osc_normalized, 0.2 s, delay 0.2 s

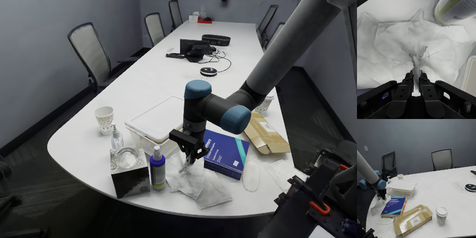R 438 196 74, 0 0 -100, 95 31 0, 7. Camera 87 563 619, 62 -53 -59, -63 -77 3

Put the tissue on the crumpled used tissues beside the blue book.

[-0.001, 0.002, -0.002, 0.000, 0.000, 0.000, 0.99]
